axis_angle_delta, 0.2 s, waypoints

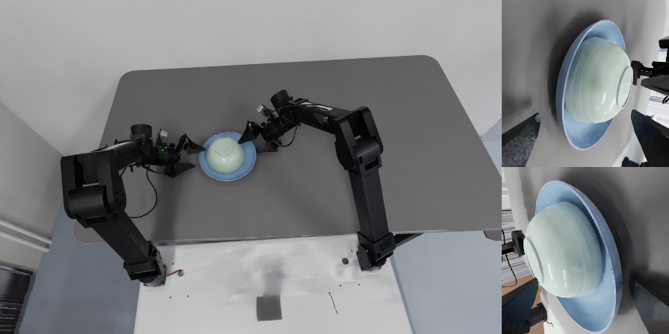R 389 18 44, -16 80 -58, 6 -58 -81, 85. L 349 191 60, 25 -78 -57, 19 -54 82, 84. Camera -131 22 843, 48 -1 -88, -6 -100 -2

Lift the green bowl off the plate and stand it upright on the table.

right position: 0.6 -2.0 3.4; rotation: 0.07 -0.20 -0.98 8.2; gripper: 7.9
left position: -0.3 1.5 2.4; rotation: 0.38 0.01 0.92 6.4; gripper: 8.5
